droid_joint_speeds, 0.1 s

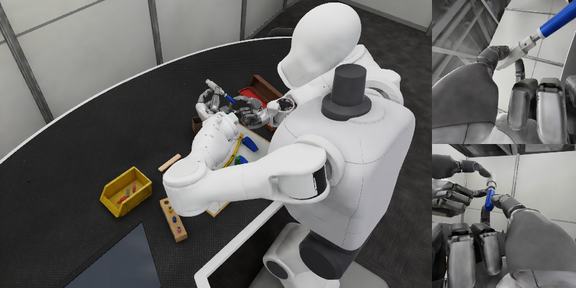R joints 76 -53 -20 102 60 26 11, 458 -73 258, 50 50 71, -19 -73 65, 12, tips -48 -86 192, -46 -105 192, -28 -79 95, -8 -80 88, 11 -87 81. L joints 80 -42 -6 104 17 -37 19, 511 -30 315, 33 -90 28, 73 5 -68, 17, tips -46 86 188, -47 114 190, -26 85 90, -5 87 85, 13 92 75. Camera -201 729 1111, 47 -50 -73, -73 -68 0

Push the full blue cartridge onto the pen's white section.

[0.03, 0.01, 0.02, 0.00, 0.04, -0.05, -0.02, 1.00, 0.000, 0.000, 0.000, 0.000, 0.000, 0.000, 0.000, 0.000, 0.000, 0.000, 0.000, 0.000, 0.000, 0.000, 0.000, 0.00, 0.00, -0.01, 0.00, 0.00, 0.01, -0.02, 1.00, 0.000, 0.000, 0.000, 0.000, 0.000, 0.000, 0.000, 0.000, 0.000, 0.000, 0.000, 0.000, 0.000, 0.000, 0.000]
